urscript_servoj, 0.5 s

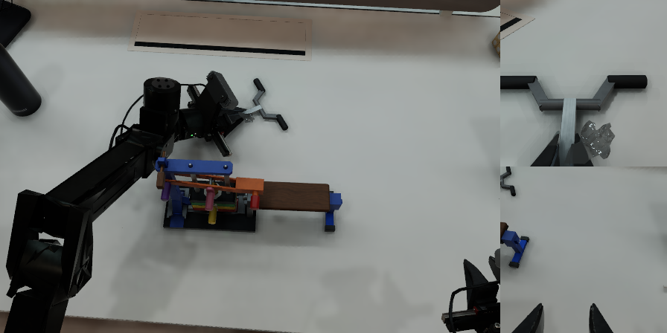R joints -4 45 41 -30 -11 -8, 284 -288 209, 81 14 -58, 17 -99 0, 31. L joints -14 154 116 9 42 22, 615 37 12, 46 -80 -38, -87 -49 0, 10. Camera 149 0 765, 42 2 -91, 5 -100 0
servoj([-0.0623, 0.7779, 0.7193, -0.5314, -0.1883, -0.1436]) # right
rq_move(166) # right
servoj([-0.2368, 2.6958, 2.0281, 0.1503, 0.7313, 0.3904]) # left
rq_move(227) # left

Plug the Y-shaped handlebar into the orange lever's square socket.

rq_move(165) # right
servoj([-0.2742, 2.4572, 2.1309, -0.2741, 0.7287, 0.4008]) # left
rq_move(255) # left
